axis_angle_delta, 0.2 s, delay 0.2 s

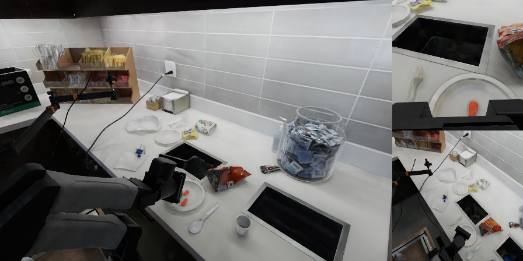R 241 67 16, 75 33 -57, 39 -92 -2, 24. Camera -54 -352 575, 60 63 -49, 72 -69 -2

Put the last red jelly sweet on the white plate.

position: 0.6 0.1 0.7; rotation: 0.21 -0.98 0.00 1.8; gripper: 2.6
